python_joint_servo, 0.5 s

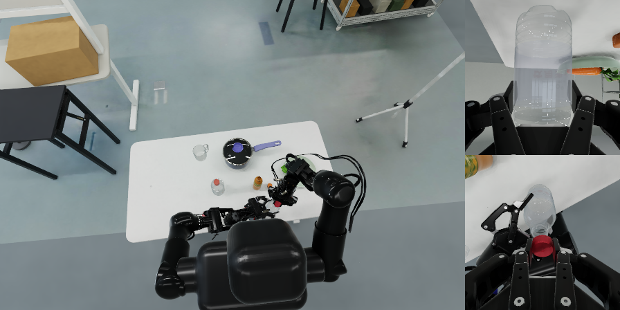R joints 128 -13 -69 99 -136 -35 31, 252 -183 192, -25 14 -96, -50 -86 0, 30. L joints -46 -6 4 -72 125 -2 9, 257 -185 82, 23 -85 -47, 97 26 0, 64. Camera 46 40 1272, 40 -3 -92, -9 -100 -1
right.servo_j([2.241, -0.230, -1.204, 1.720, -2.370, -0.612, 0.549])
right.gripper.move(0.030)
left.servo_j([-0.794, -0.113, 0.076, -1.248, 2.184, -0.042, 0.153])
left.gripper.move(0.064)

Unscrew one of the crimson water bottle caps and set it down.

right.servo_j([2.199, -0.319, -1.289, 1.673, -2.340, -0.599, 0.535])
right.gripper.move(0.000)
left.gripper.move(0.023)
